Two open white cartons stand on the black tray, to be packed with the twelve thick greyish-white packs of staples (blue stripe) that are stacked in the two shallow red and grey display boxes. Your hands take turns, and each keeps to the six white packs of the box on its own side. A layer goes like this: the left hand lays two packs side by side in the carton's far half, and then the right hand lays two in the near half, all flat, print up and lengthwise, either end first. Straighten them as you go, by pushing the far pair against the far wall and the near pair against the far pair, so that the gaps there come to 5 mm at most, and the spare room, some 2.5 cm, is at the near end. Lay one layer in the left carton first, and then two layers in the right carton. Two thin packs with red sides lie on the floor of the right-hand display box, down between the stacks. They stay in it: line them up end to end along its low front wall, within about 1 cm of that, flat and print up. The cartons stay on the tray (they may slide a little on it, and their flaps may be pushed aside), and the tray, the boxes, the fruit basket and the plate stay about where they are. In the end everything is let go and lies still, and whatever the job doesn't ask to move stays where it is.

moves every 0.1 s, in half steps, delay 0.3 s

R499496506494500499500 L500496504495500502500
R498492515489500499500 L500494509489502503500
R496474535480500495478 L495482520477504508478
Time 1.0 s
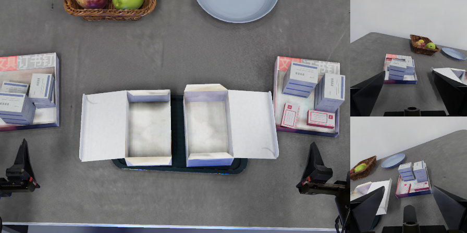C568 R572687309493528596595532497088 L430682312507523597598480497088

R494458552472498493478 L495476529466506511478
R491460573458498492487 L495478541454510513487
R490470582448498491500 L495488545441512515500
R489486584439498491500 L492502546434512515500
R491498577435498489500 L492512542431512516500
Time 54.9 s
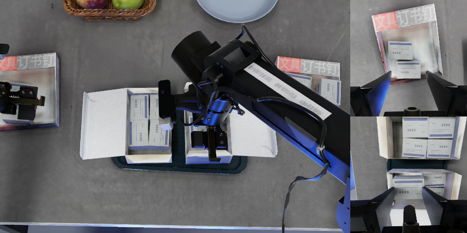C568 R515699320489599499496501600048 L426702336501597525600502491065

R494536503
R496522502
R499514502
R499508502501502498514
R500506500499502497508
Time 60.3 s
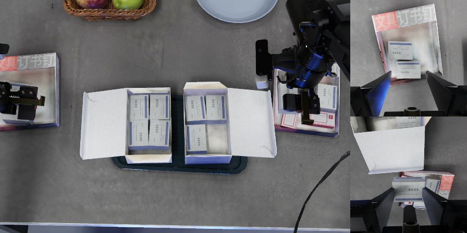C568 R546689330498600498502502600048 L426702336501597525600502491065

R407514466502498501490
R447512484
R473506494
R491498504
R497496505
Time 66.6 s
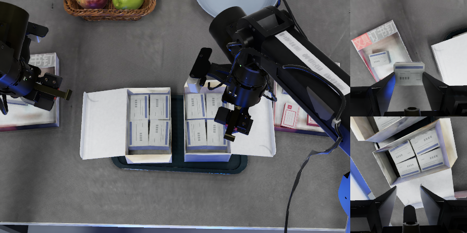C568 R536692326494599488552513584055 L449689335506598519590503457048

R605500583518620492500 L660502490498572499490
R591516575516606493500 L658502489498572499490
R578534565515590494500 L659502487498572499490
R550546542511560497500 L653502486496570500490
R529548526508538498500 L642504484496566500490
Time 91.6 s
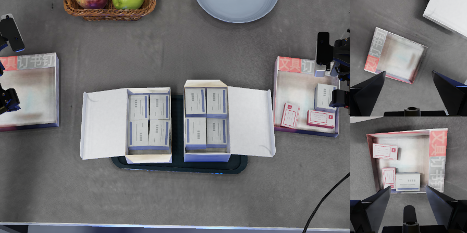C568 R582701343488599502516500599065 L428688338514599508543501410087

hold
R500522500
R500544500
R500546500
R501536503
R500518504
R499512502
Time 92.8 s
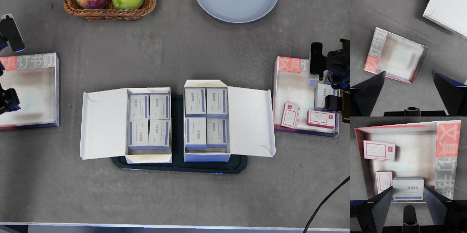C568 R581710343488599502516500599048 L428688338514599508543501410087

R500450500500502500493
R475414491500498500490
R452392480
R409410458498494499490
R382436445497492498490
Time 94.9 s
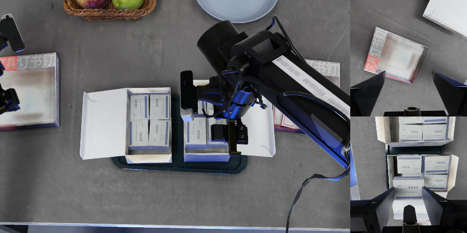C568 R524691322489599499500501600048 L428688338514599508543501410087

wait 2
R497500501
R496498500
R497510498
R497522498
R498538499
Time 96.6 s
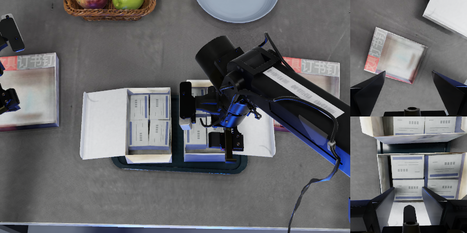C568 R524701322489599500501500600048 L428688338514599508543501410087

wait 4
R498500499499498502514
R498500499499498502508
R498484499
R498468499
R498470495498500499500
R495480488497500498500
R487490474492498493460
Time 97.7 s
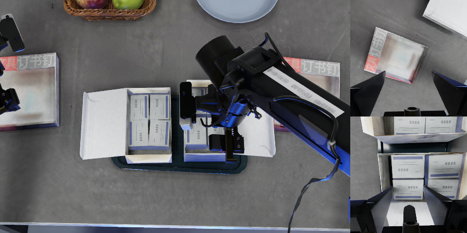C568 R524700322489599499500501600056 L428688338514599508543501410087

R480494466488500489460
R481498461486500485460
R484500463487502483477
R491508474491502488493
R499518486495502493500
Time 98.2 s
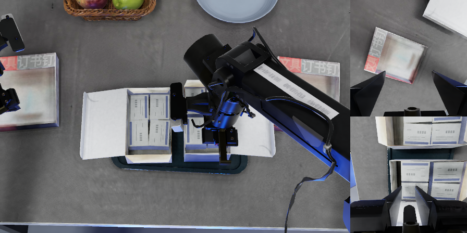C568 R520697317494600493498506600008 L428688338514599508543501410087

R504520498
R502520501
R500512512
R502504517
R502500517
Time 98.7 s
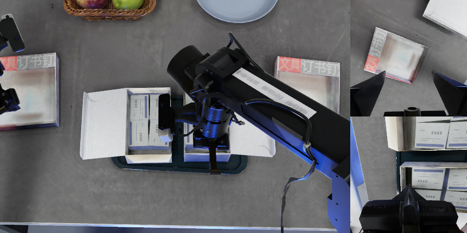C568 R519701314499599489499511599000 L428688338514599508543501410087

R501500514
R502500508
R502500505
R502498505
R502498505
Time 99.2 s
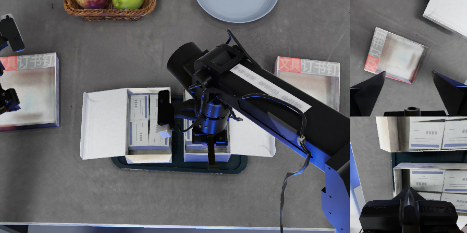C568 R519701316499599488500512599000 L428688338514599508543501410087

R502498504
R502500504
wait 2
R500470500
R500440496
R505442498502506501500
R515456494498512499500
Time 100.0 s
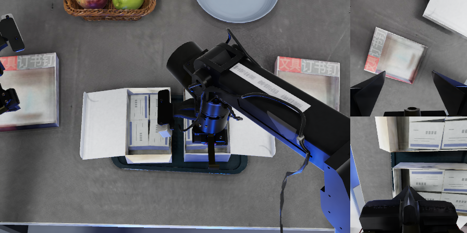C568 R518698317499599489500511599000 L428688338514599508543501410087

R535480504498538496540
R552490513499562497540
R574496524502592497531
R585498532505610496512
R591498538507620495500
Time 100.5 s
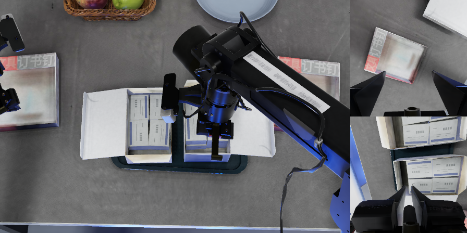C568 R524691318499600491519510598030 L428688338514599508543501410087

R593498539507622495500
R591498538506624497500
R591498538506624497500
R584512534505612496500
R576526529506600494500
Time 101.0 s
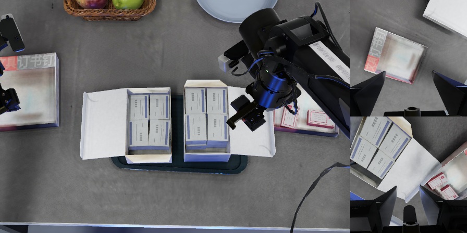C568 R546691327498600498589503545041 L428688338514599508543501410087

R553540521505572496500
R533550514504550498500
R514540508503526499500
R504526505501512498500
R501512503
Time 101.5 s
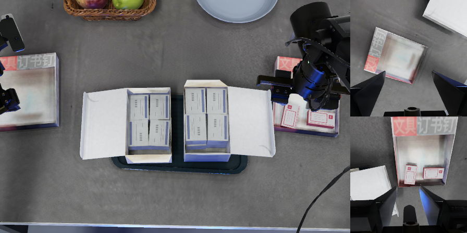C568 R561698332501600502598500479041 L428688338514599508543501410087

R501506498
hold
hold
hold
R502528497
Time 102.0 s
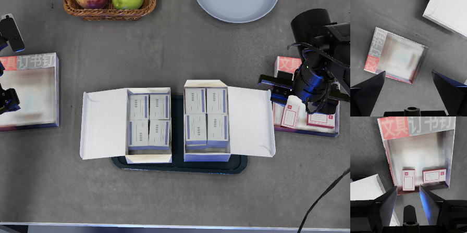C568 R562701333501600502597499474041 L428688338514599508543501410087

R502556497
R500558500
R500546504
R499526506
R501516503
R500506500502502501476
R500502500500502500476
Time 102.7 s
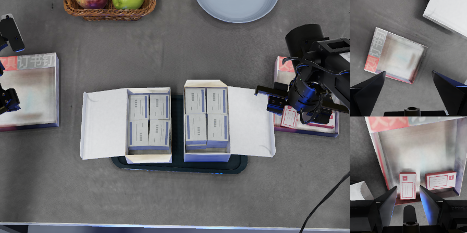C568 R562712333502600502597499474041 L428688338514599508543501410087

R500498500500502500485
R500498500500502500488
R500474500500500500488
R500452500500500500488
R501450498500488500490
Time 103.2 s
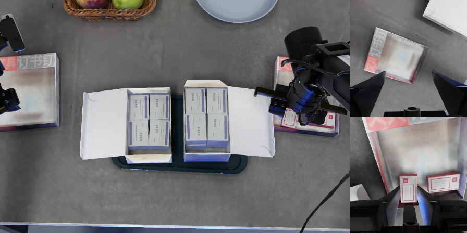C568 R562713333501600502596499473029 L428688338514599508543501410087

R502464497500476500490
R503484495498444499490
R504492498500420500490
R501494498499394502490
R501496498499382502490
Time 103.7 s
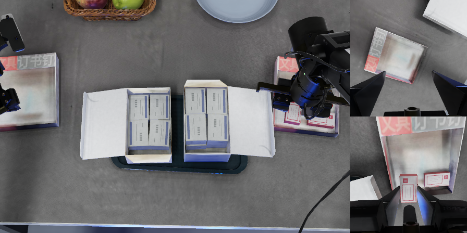C568 R562705333502600502599499488029 L428688338514599508543501410087

R502496497499374502490
R501496498501372503490
R499496497500376504490
R497496498498382503490
R495506497498406503490
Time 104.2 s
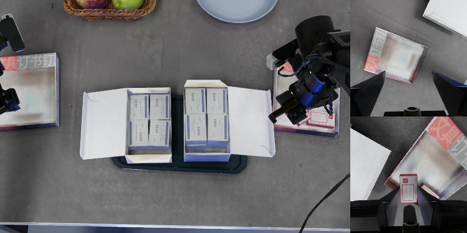C568 R564705333500600502573499568030 L428688338514599508543501410087

R496518495498428503490
R496532495498458503490
R495544497500478504490
R494536499500492504490
R493522501500496504490
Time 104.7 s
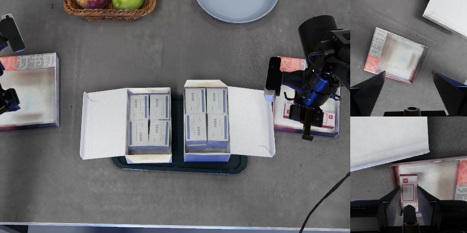C568 R565708333499600500516500599030 L428688338514599508543501410087

R493518501
R493516501
R495514502
R496514500
R496512500
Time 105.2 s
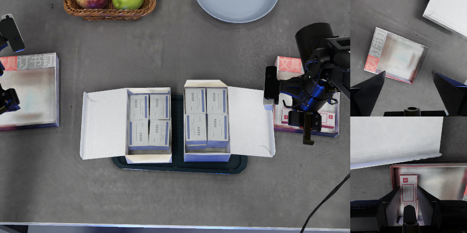C568 R565711333499600501513500599030 L428688338514599508543501410087

R494512499
R496510500
R496510500
R496510500
R496510500
R496504500501498507490
R494498499501500510490
R493496501508500523490
R493496501513500535490
R492502502511498529490
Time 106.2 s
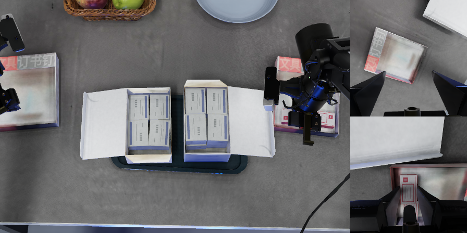C568 R565711333497600501513499599030 L428688338514599508543501410087

R492508502507496520490
R495516502504496509490
R493520501503496506490
R495518502
R497514501
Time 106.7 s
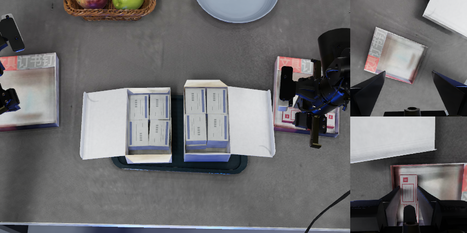C568 R565711333481598508514495599030 L428688338514599508543501410087

R497512501
R497512501
R497510501
R497510501
R497510501
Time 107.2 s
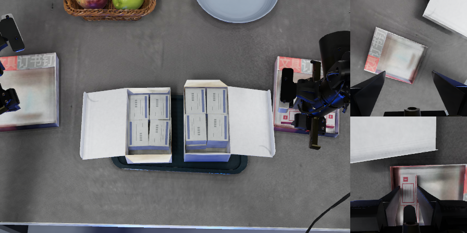C568 R564712333481598509514494599030 L428688338514599508543501410087

R497510501
R498510499
R498510499
R497502501
R497494501
R494492499
R489492499
R487496499
R487500499
R489508499
R492514498
R495512497
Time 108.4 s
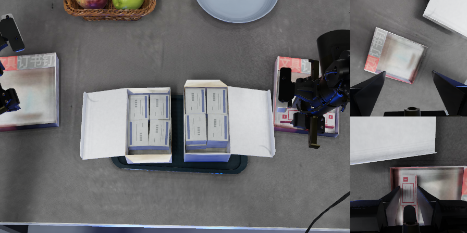C568 R564711334481598509513494599030 L428688338514599508543501410087

R494512499
R494510499
R494510499
R494510499
R494510499
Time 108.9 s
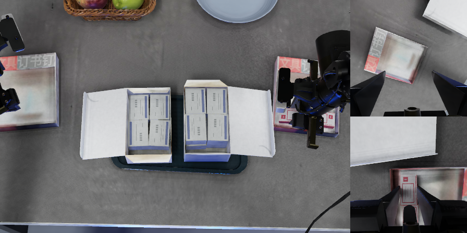C568 R563712334481598509513494599030 L428688338514599508543501410087

R494510499
R494510499
R494510499
R494510499
R494510499499500502514
R494508499499500502507
R495504497
R495498497
R495484497
R495470497
R497468501497500501500
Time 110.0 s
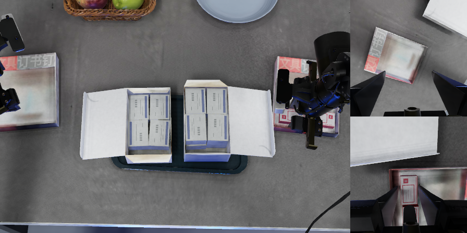C568 R563713334481598509513494599037 L428688338514599508543501410087

R498476503497500498500
R503490511493500489463
R506496517489500482463
R510498519489500480477
R510498519489500480500
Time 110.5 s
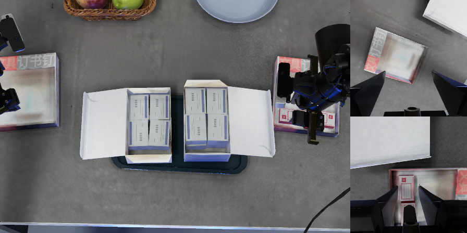C568 R563709336484598507513495599023 L428688338514599508543501410087

R507506508490502485500
R504516500492502493500
R503518495
R500514496
R499506486
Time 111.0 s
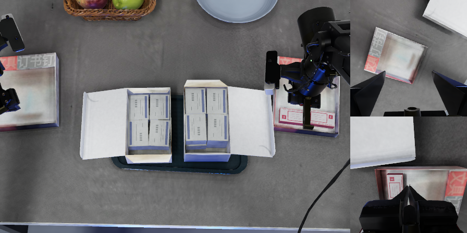C568 R565710340497600500512500599000 L428688338514599508543501410087

R498502476
R497496477
R496494482
R498494492
R498494496
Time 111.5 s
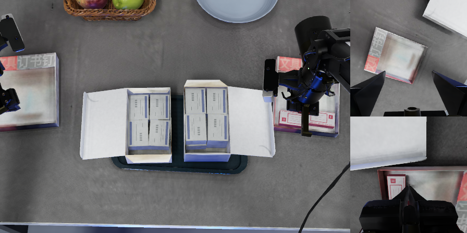C568 R564713336497600499512501599000 L428688338514599508543501410087

R499494497
R498494499
R498494499
R498494499
R500494500
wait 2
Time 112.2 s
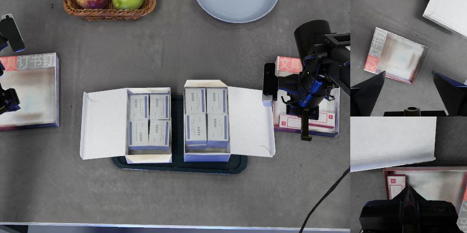C568 R564713335497600500513501599000 L428688338514599508543501410087

R501466503
R504434505
R524434507
R542454503
R558482503
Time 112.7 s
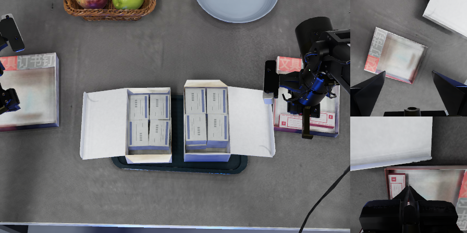C568 R564706337497600501513500599000 L428688338514599508543501410087

R561494507
R549502507
R535506506
R517506503
R504504500
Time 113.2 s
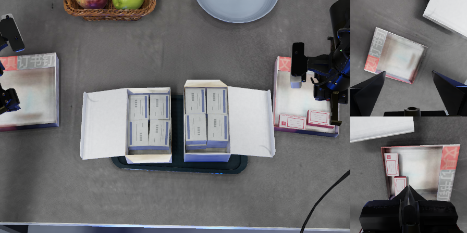C568 R577700339497600501514500599000 L428688338514599508543501410087

R498504499
R498504499
R498504499
R498504499
R498504499
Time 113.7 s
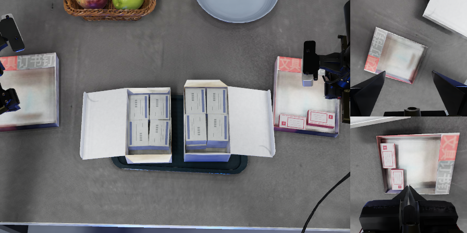C568 R579700339497600500513500599000 L428688338514599508543501410087

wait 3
R503528499
R504556500501498498500
R503562502
R502548505
R502528504
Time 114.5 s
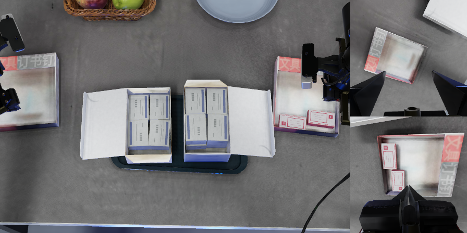C568 R579705338496600498512502599000 L428688338514599508543501410087

R504516498
R502506485
R500502472
R500496475
R500496484
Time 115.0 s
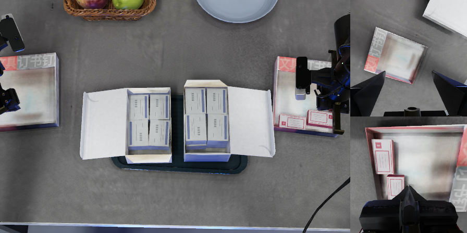C568 R579713337497600499512501599000 L428688338514599508543501410087

R499498493
hold
hold
hold
R502476504
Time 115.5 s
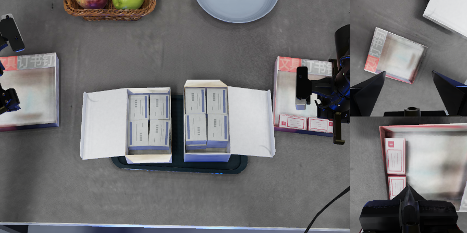C568 R578713333497600500511501599000 L428688338514599508543501410087

R503456506
R498420508500502500540
R490400506498500499540
R483398506497500501540
R479408504496502500540
R482446504496502500540
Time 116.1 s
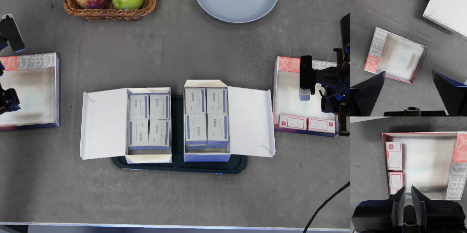C568 R578699336497600502511499599030 L428688338514599508543501410087

R483478502496502500530
R491500500496502500514
R497500501498502499505
hold
hold
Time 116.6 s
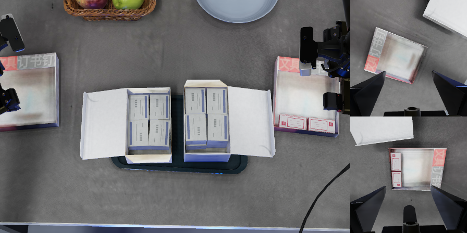C568 R573687338497600501511500599086 L428688338514599508543501410087

hold
hold
hold
hold
hold
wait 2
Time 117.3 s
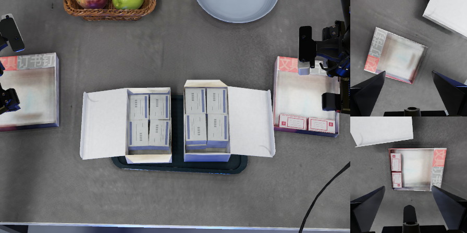C568 R573687338497600500512500599087 L428688338514599508543501410087

hold
hold
hold
hold
hold
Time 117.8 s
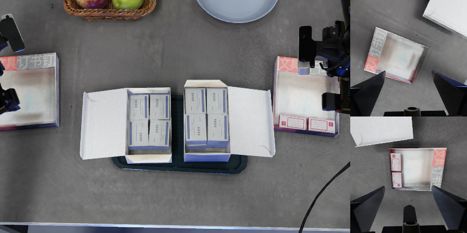C568 R573687338497600500512500599087 L428688338514599508543501410087

hold
hold
hold
hold
hold
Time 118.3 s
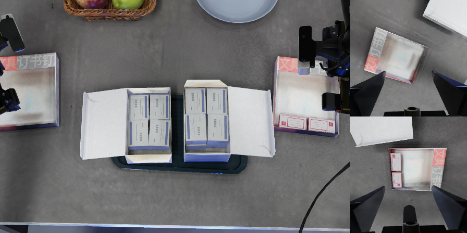C568 R573687338497600500512500599087 L428688338514599508543501410087

done
